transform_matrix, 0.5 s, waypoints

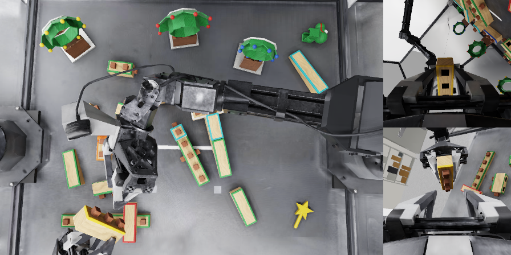R -83 123 219, -83 37 -42, 56 42 -72, 51. L -171 144 174, 71 -70 3, 51 48 -71, 31. Camera -7 -11 712, 9 -1 -100, 2 -100 1
right matrix: 0.090 0.556 -0.826 -0.083 0.827 0.420 0.373 0.123 0.555 -0.717 -0.422 0.219; gripper: 0.051
left matrix: -0.487 0.510 0.709 -0.171 -0.519 0.485 -0.705 0.144 -0.703 -0.711 0.029 0.174; gripper: 0.031

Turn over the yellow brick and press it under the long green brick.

right matrix: 0.068 0.512 -0.856 -0.096 0.805 0.478 0.350 0.131 0.589 -0.713 -0.380 0.220; gripper: 0.052
left matrix: -0.489 0.517 0.703 -0.172 -0.521 0.474 -0.710 0.144 -0.700 -0.713 0.037 0.176; gripper: 0.000
